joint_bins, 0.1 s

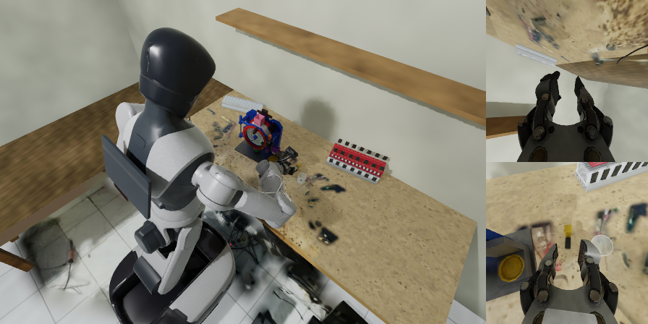R joints -40 -53 12 -82 -2 53 -11, 565 -227 72, 85 -16 -50, -20 -98 -2, 40. L joints 114 -89 -107 -141 -110 -32 60, 312 381 181, 65 26 -72, -61 74 -29, 26. Camera -269 -590 1164, 47 43 -77, 67 -74 0

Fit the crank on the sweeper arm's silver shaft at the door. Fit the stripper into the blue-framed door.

128 129 128 128 128 128 128 82 127 128 117 130 121 129 134 56
